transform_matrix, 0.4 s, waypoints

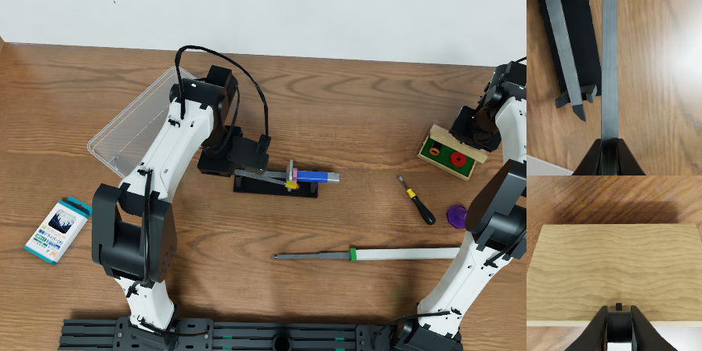R 463 -423 101, 23 -12 -97, -48 -88 0, 14. L 334 127 161, -4 -20 -98, -98 20 0, 10. Camera -23 57 933, 41 0 -91, 4 -100 2
right matrix: 0.847 -0.482 0.226 0.463 -0.466 -0.876 -0.123 -0.423 0.258 -0.001 -0.966 0.101; gripper: 0.014
left matrix: -0.192 -0.981 -0.041 0.334 -0.959 0.196 -0.203 0.127 0.207 0.001 -0.978 0.161; gripper: 0.010

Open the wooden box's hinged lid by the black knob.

right matrix: 0.850 -0.482 0.215 0.463 -0.466 -0.876 -0.122 -0.423 0.247 0.003 -0.969 0.099; gripper: 0.031
left matrix: -0.192 -0.981 -0.040 0.334 -0.959 0.196 -0.203 0.127 0.207 -0.001 -0.978 0.161; gripper: 0.000
